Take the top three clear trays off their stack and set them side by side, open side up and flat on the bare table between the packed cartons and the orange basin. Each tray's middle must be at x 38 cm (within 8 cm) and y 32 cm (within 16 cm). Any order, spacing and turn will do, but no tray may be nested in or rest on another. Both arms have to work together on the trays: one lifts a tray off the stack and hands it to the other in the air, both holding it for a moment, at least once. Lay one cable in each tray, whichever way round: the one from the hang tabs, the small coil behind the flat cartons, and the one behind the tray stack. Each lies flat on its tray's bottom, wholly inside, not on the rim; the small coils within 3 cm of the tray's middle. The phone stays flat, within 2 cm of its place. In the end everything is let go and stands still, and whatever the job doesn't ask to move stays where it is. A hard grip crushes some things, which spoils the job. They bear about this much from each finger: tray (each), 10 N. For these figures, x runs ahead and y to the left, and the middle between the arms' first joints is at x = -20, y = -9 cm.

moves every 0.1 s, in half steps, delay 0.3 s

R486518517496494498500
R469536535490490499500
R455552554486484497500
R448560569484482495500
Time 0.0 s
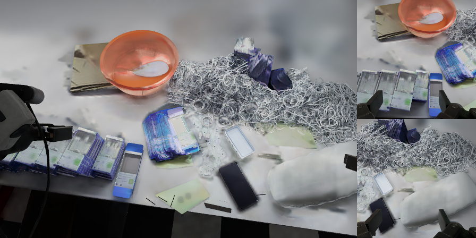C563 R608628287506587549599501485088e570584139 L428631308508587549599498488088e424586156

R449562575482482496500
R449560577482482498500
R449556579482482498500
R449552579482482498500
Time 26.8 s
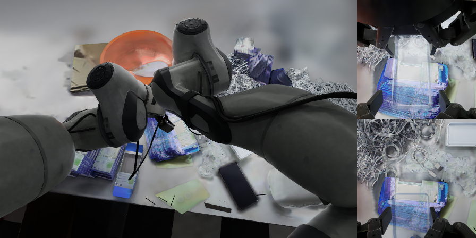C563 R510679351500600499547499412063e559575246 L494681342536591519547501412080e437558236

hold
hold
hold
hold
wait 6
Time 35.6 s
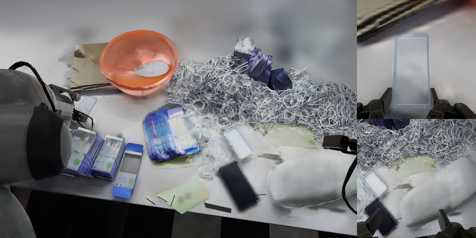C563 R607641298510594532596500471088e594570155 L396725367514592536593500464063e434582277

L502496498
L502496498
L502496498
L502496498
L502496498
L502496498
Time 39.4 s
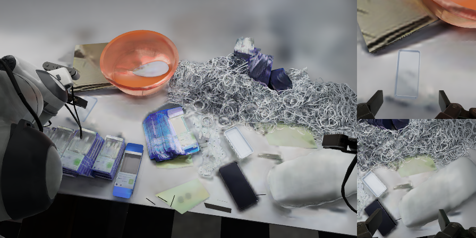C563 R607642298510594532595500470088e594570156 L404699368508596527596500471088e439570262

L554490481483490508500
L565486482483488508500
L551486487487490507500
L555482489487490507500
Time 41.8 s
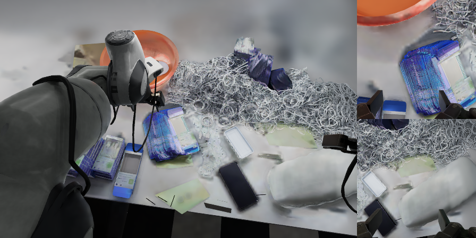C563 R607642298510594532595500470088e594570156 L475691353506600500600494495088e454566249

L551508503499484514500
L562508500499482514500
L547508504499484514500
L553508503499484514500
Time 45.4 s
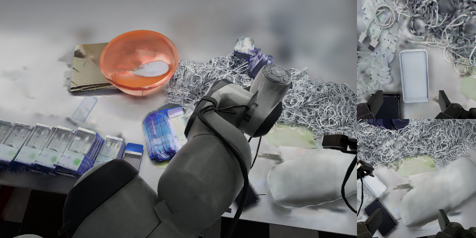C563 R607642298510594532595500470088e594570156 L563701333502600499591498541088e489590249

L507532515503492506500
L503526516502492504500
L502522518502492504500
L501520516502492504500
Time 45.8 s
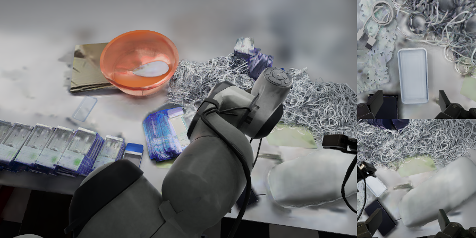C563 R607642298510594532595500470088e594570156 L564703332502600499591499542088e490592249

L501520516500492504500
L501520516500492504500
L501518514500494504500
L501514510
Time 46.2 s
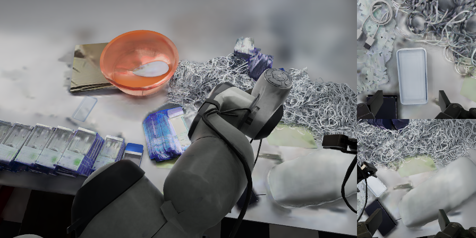C563 R607642298510594532595500470088e594570156 L564704332502600499591499542088e490593249

L501508506
hold
L496494498
L496492496
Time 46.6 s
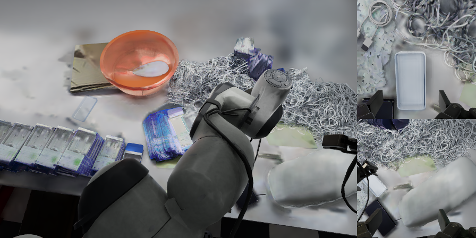C563 R607642298510594532595500470088e594570156 L565707334501600500589499545088e491595250

L494492497
L494494497
L494496497
L494496497
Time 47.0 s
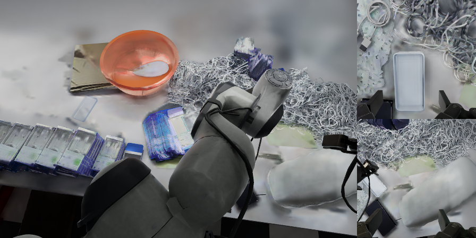C563 R607642298510594532595500470088e594570156 L565707335500600499589500545088e492596251

L494496497
L494496497
L494496497
L494498497
L494498497
L494500497
L496500496
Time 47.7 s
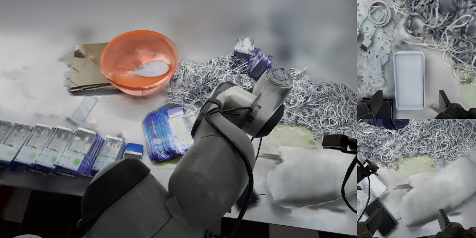C563 R607642298510594532595500470088e594570156 L565707335500600499589500545088e492596251

hold
hold
hold
hold
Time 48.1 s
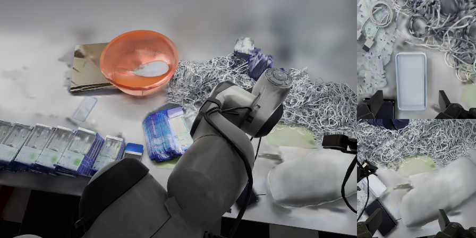C563 R607642298510594532595500470088e594570156 L564706334500600499589501545088e491595251

hold
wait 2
L502508502502500500460
L500514502502500500460
L500516504502500500460
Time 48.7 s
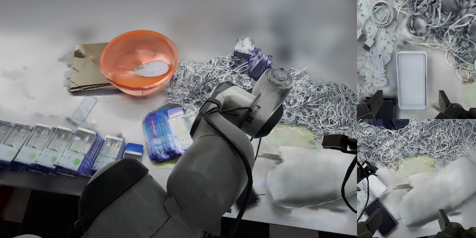C563 R607642298510594532595500470088e594570156 L564706334500600499589501545088e491595251

L500520504502498500460
L502522504502498500460
L503522506502498500460
L505524506502498500469
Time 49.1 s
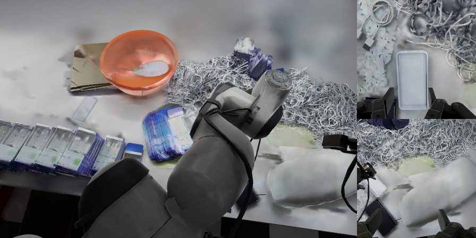C563 R607642298510594532595500470088e594570156 L564707333500600499589501545052e491595251

L505528508502498500484
L505528510
L505530510
L505532510
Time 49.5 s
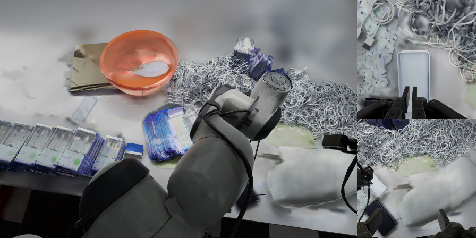C563 R607642298510594532595500470088e594570156 L563709333499600499589501545008e491595250

L505530510
L507530511
L507530511
L507528511
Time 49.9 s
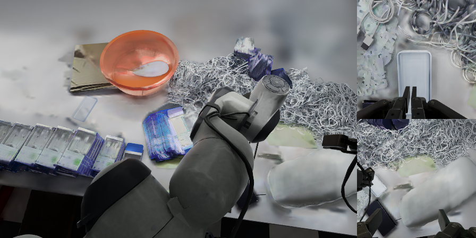C563 R607642298510594532595500470088e594570156 L563711333499600499589501545007e492596251

L507530511
L507532511
L507530511
L507528511
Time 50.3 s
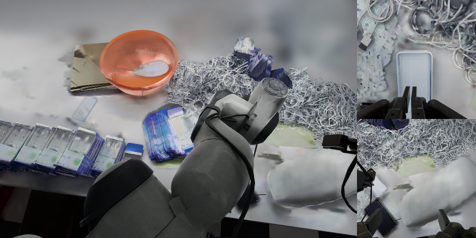C563 R607642298510594532595500470088e594570156 L563714332499600499589502545007e493597251

L507526511
L507524511
L507524511
L507524511
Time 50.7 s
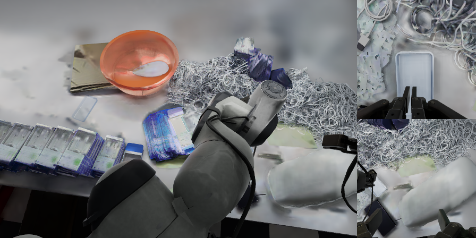C563 R607642298510594532595500470088e594570156 L563716332498600500589502545007e493598251

L507524511
L509524513
L509524513
L509524513
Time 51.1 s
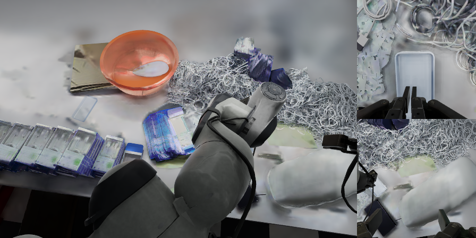C563 R607642298510594532595500470088e594570156 L563717332498600500590502545007e493598251

L509524513
L509522513
L509520513
L509518513
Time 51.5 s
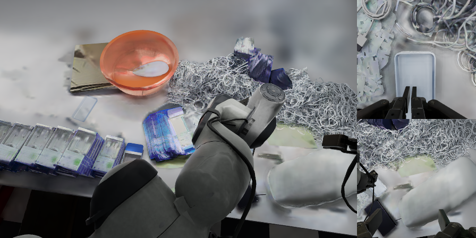C563 R607642298510594532595500470088e594570156 L563719332498600500590502545007e494599251

L511516513
L509514511
L500500500500500500500
L500500500
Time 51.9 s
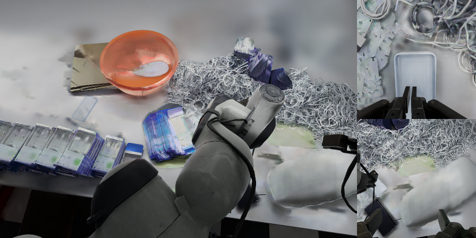C563 R607642298510594532595500470088e594570156 L562719332498600500589502545007e494599251

hold
hold
L500480498
L500462498
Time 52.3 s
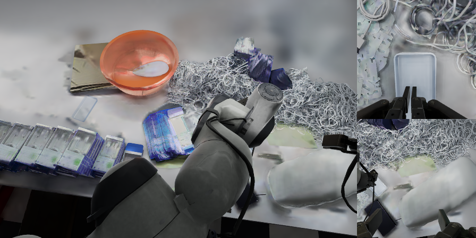C563 R607642298510594532595500470088e594570156 L563720333499600500589501545007e494600252

L500462498
L498464496
L491470495498500502540
L489474493498500502540
L489478493498500502540
L491484493500500502540
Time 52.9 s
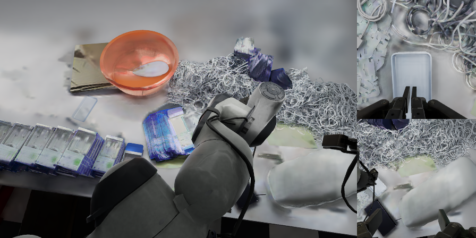C563 R607642298510594532595500470088e594570156 L564718334500600500589500545007e493599252

L491492493500500502540
L493500493500500502540
L493506495500500502532
L494506497500500502519
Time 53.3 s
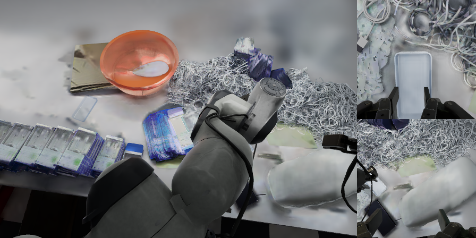C563 R607642298510594532595500470088e594570156 L563714334500600500589500545050e493598252

L496502500502500502507
hold
L500498504
L502498504
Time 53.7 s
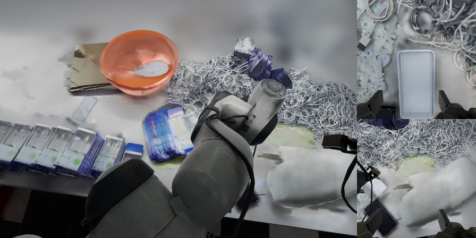C563 R607642298510594532595500470088e594570156 L563715332499600499589502545087e493597251

L502500504
hold
hold
hold
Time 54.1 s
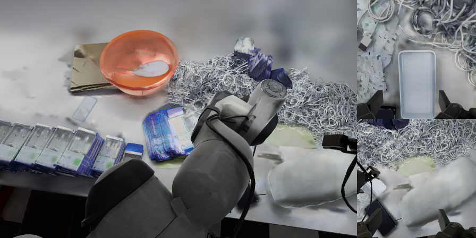C563 R607642298510594532595500470088e594570156 L562715332498600500589502545087e493597251

L504506504
L504512502500500498500
L506516501
L508522501
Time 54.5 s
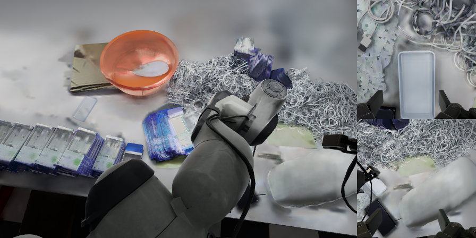C563 R607642298510594532595500470088e594570156 L562715333498600500589502545087e493597251

L510526503498498496500
L512526503
L512524503
L512520501
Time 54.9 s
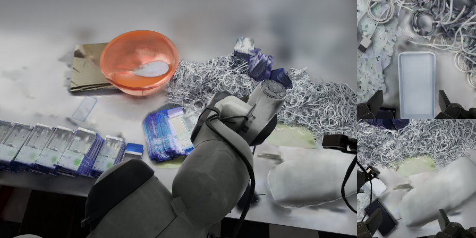C563 R607642298510594532595500470088e594570156 L562715333498600500589501545087e493597251

L514516501
L514514501
L512512503
L510510503
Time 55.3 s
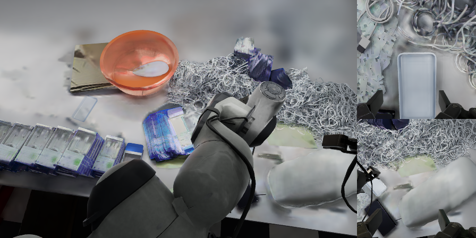C563 R607642298510594532595500470088e594570156 L562717333498600501589501546087e493598251

L511506505
L510502503
L508500501
L506498499
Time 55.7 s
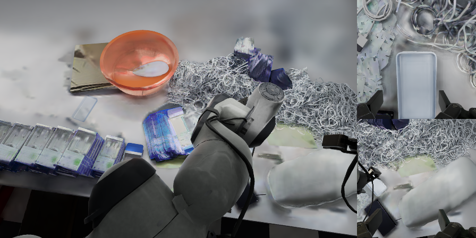C563 R607642298510594532595500470088e594570156 L563718333499600500589501546087e493599252

hold
hold
L496498496
L496500496
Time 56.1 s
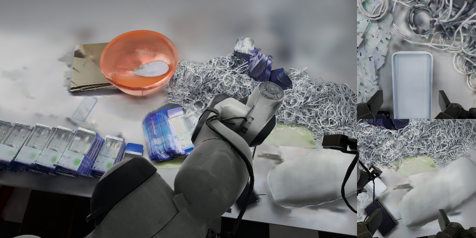C563 R607642298510594532595500470088e594570156 L564718334500600500588500547087e493600252

L496500496
L496500496
L496500498
hold
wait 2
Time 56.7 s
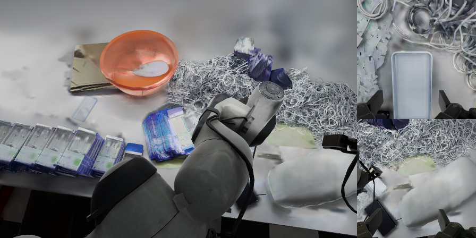C563 R607642298510594532595500470088e594570156 L564718333500600500589500547087e493600252

hold
L498498500500500500475
L498498500500500502475
L498498500500500502475
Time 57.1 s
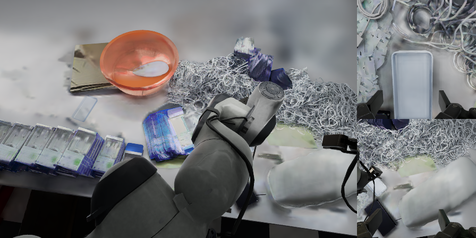C563 R607642298510594532595500470088e594570156 L564718333500600499589500546087e493600252

L498498500500500500490
hold
hold
hold
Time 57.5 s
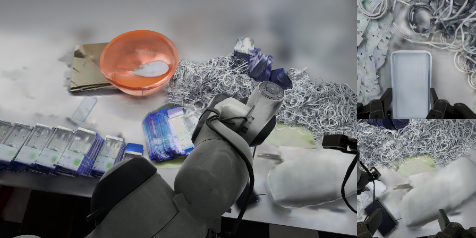C563 R607642298510594532595500470088e594570156 L564718333500600499589501546063e493600252

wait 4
L500496500
L500494500
L500490500
L500488498
L500488498
L500488498
L498488496
L495488494
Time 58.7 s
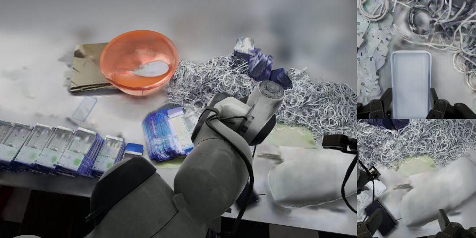C563 R607642298510594532595500470088e594570156 L564718334500600499589500546063e493599252

L493488491498500504500
L489488489497500506500
L485488485497500506500
L485488487497500508500
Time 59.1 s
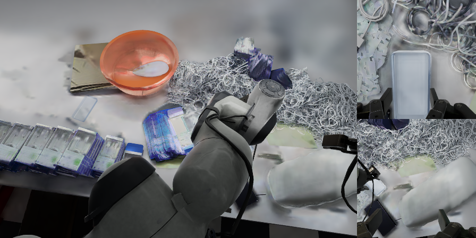C563 R607642298510594532595500470088e594570156 L564717334501600500589500546063e493599252

L487478489499500506500
L489466493
L492450497
L492438497
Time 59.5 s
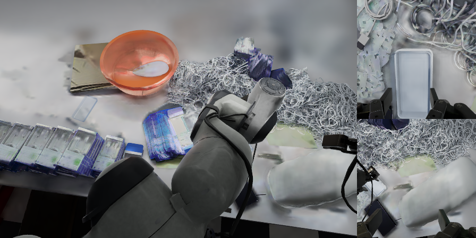C563 R607642298510594532595500470088e594570156 L563715332499600497589502546063e492598252

L490450497503502506500
L490468497503502508500
L488486497505502508500
L488498499505502508500
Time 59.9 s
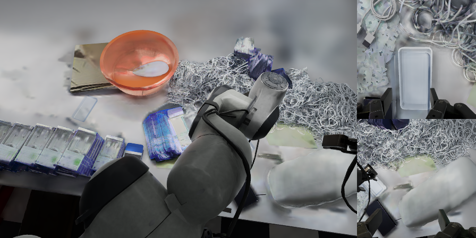C563 R607642298510594532595500470088e594570156 L563709332500600496589502546063e491595252

L488502501505502508500
L488502501505502508500
L490502499505500508500
L492502499503498506500
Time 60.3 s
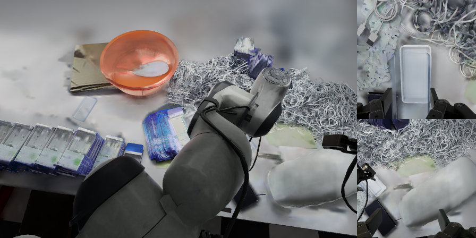C563 R607642298510594532595500470088e594570156 L563706332500600495589502546063e490594251

L496502498
hold
hold
hold
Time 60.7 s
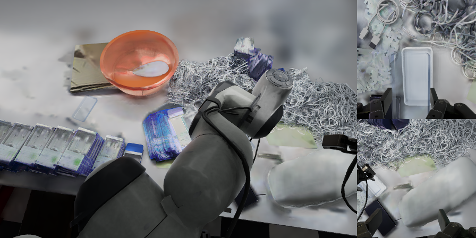C563 R607642298510594532595500470088e594570156 L562706332497600497589504545063e490594251

hold
hold
hold
L481492508502504498500
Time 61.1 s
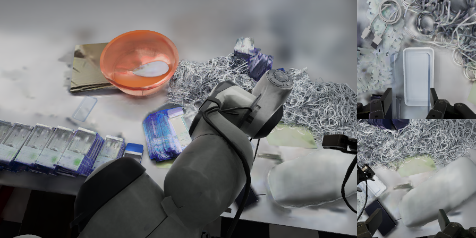C563 R607642298510594532595500470088e594570156 L562706332497600497589504546063e490594251

L459484516502508498500
L436476522504514496500
L420468525503520492500
L421468519503520490500
L415470516501520490500
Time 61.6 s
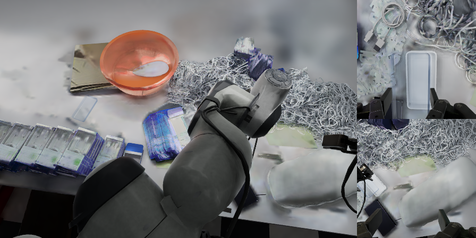C563 R607642298510594532595500470088e594570156 L559706333495600498589505546063e490593251

L411474514499522492500
L407478515499524492500
L433482510499520494500
L431486510499520494500
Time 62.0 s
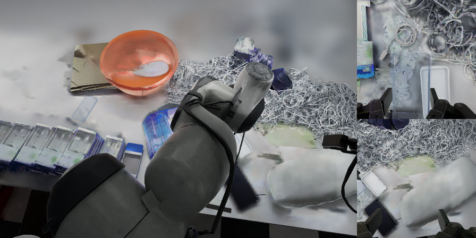C563 R607642298510594532595500470088e594570156 L547703338496600500592503539063e484586250

L429486511501520494500
L417488516501522494500
L435488512501518492500
L429488513501520492500
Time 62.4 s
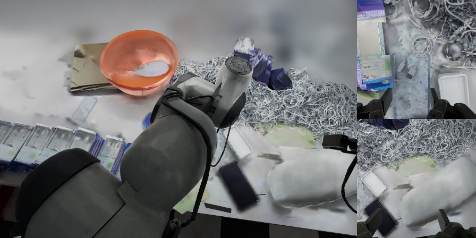C563 R607642298510594532595500470088e594570156 L535701340496600499595504532063e479581251

L425488513501522492500
L415488516501524494500
L435488512501520494500
L431486512501520494500
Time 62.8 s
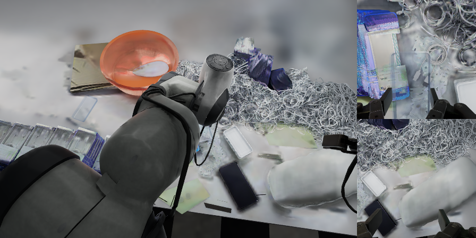C563 R607642298510594532595500470088e594570156 L524701342497600499597503525063e474578251

L429486515503522494500
L417488518503524494500
L435488514503520494500
L431488514503520494500
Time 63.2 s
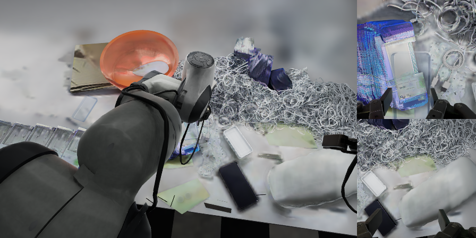C563 R607642298510594532595500470088e594570156 L513701344497600498598504518063e470575252

L427486515503522494500
L417486518503524494500
L433486516503520494500
L429486517503520494500
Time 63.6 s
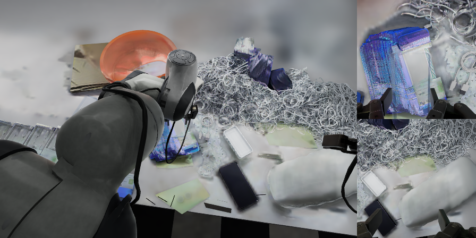C563 R607642298510594532595500470088e594570156 L502702346497600498599504510063e465573253

L427486519503522494500
L417486520503524494500
L435486516503520494500
L431486518503520494500
